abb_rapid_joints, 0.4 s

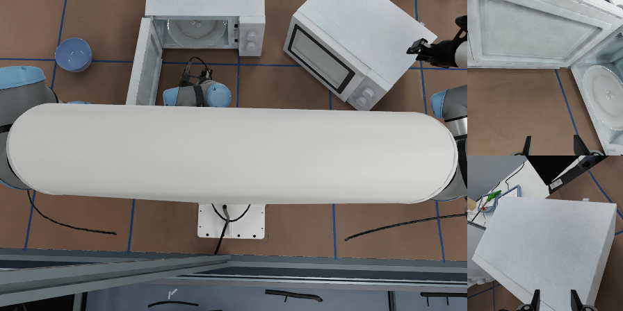R joints 88 -106 126 -56 140 65, 450 -576 381, 46 28 -84, -29 -85 -44, 42. L joints -18 -131 -116 -56 -68 -156, 408 139 194, 48 30 -83, 87 -28 41, 56. Camera -167 -12 1445, 24 1 -97, 2 -100 -1
T_ROB_R: MoveAbsJ [88.4,-106.0,125.6,-56.0,140.4,65.1], vmax, fine, tool0;
T_ROB_R: g_MoveTo 41.6;
T_ROB_L: MoveAbsJ [-17.7,-131.0,-116.2,-56.5,-68.3,-156.3], vmax, fine, tool0;
T_ROB_L: g_MoveTo 55.7;

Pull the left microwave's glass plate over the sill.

T_ROB_L: MoveAbsJ [-23.8,-133.0,-90.0,-80.4,-61.9,-182.6], vmax, fine, tool0;
T_ROB_L: g_MoveTo 55.4;
